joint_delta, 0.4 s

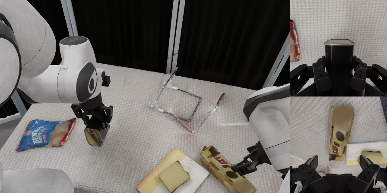R joints -13 -25 9 -173 55 147 27, 325 -243 138, 21 37 -91, -83 56 3, 85. L joints 19 -10 -22 -160 -13 147 -37, 366 237 119, -4 -5 -100, 1 -100 5, 53. Camera -120 -48 819, 67 16 -72, 23 -97 0

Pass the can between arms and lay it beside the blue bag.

R167502880474736491362501 L550567489477586615459460
